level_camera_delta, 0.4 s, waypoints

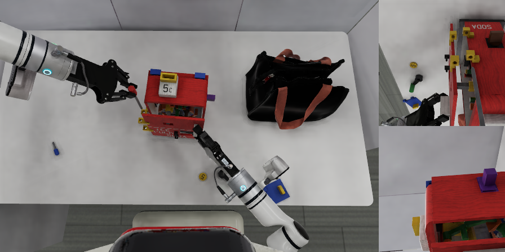R 22 698 161, -64 1 77, 0 100 -1, 50. L -131 560 227, 70 71 -7, 9 0 100, 13. Camera 866, 0 97 25, 100 0 0

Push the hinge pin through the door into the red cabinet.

R502502510500500500457 L500500500500500500487
